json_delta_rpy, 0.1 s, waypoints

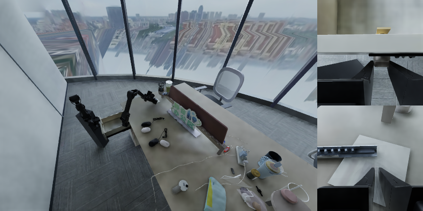R 504 -479 17, 68 -29 -67, -38 -93 1, 6. L -34 102 -142, 31 -24 -92, -66 -75 -3, 18. Camera -640 -915 991, 72 23 -66, 31 -95 0

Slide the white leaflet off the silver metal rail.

{"right": {"position": {"x": -6.5, "y": 6.4, "z": -1.7}, "rotation": {"roll": 0.8, "pitch": 1.4, "yaw": 0.2}, "grip": 0.08}, "left": {"rotation": {"roll": 0.0, "pitch": 0.0, "yaw": -0.2}, "grip": 0.14}}
